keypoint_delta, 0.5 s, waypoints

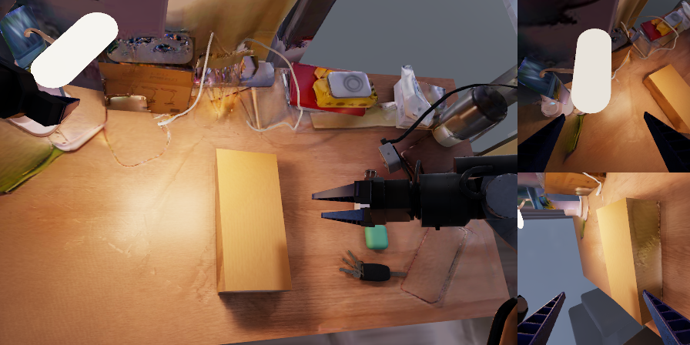R 292 698 206, -86 51 11, 50 86 -6, 103. L -155 556 305, 42 75 51, 87 -16 -48, 103. Camera 871, 23 91 34, 97 -24 0

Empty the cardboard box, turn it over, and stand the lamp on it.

R500500500498496500502504500 L484488542507500476516510489
